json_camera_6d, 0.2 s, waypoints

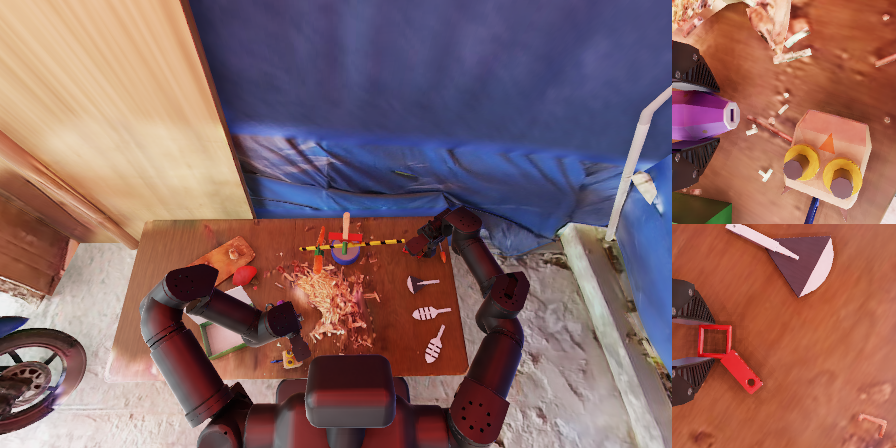R 332 100 1328, 2 44 90, -57 -73 37, 32. L -165 342 1209, -10 22 97, -91 38 -18, 44. Camera 1268, -1 -44 -90
{"right": {"position": [0.332, 0.100, 1.328], "rotation": [-0.819, 0.520, -0.241, -0.573, -0.730, 0.372], "gripper": 0.032}, "left": {"position": [-0.165, 0.342, 1.209], "rotation": [0.403, 0.900, -0.163, -0.910, 0.376, -0.176], "gripper": 0.044}}

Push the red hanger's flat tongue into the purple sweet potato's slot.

{"right": {"position": [0.319, 0.104, 1.295], "rotation": [-0.762, 0.587, -0.273, -0.647, -0.701, 0.299], "gripper": 0.000}, "left": {"position": [-0.169, 0.326, 1.200], "rotation": [0.399, 0.907, -0.134, -0.915, 0.385, -0.121], "gripper": 0.000}}
